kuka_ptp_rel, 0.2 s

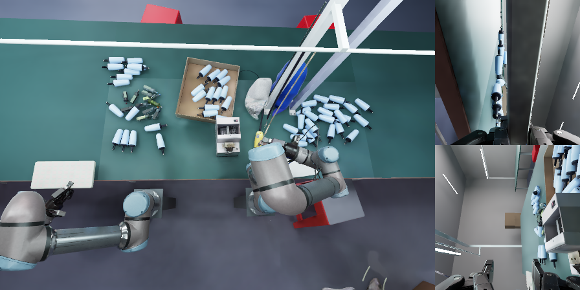R joints 14 -100 134 -34 -54 -269, 288 -287 268, 36 93 0, 0 0 -100, 50. L joints 178 -47 99 -52 -149 -89, 106 705 71, 83 -56 0, 0 0 100, 22. Camera -5 1 1297, 26 -6 -96, -2 -100 6

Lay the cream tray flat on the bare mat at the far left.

R: GRIP(50.2)
L: PTP_REL {A1 -0.08, A2 0.97, A3 0.01, A4 -0.98, A5 -0.08, A6 0.00}
L: GRIP(0.4)
